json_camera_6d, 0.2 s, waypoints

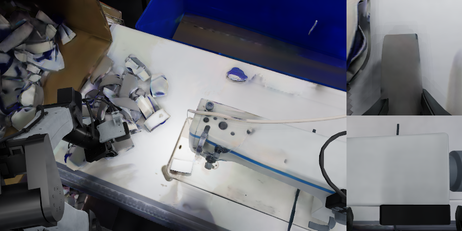R 362 123 498, 16 -1 99, 94 31 -15, 98. L -175 96 834, 43 36 83, 33 79 -51, 28. Camera 812, 0 -43 -90
{"right": {"position": [0.362, 0.123, 0.498], "rotation": [0.308, -0.949, -0.062, 0.937, 0.314, -0.151], "gripper": 0.098}, "left": {"position": [-0.175, 0.096, 0.834], "rotation": [0.842, -0.491, -0.224, 0.327, 0.794, -0.513], "gripper": 0.028}}

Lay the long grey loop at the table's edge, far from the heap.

{"right": {"position": [0.362, 0.123, 0.498], "rotation": [0.308, -0.950, -0.062, 0.937, 0.314, -0.151], "gripper": 0.098}, "left": {"position": [-0.175, 0.096, 0.834], "rotation": [0.842, -0.491, -0.224, 0.327, 0.794, -0.513], "gripper": 0.025}}
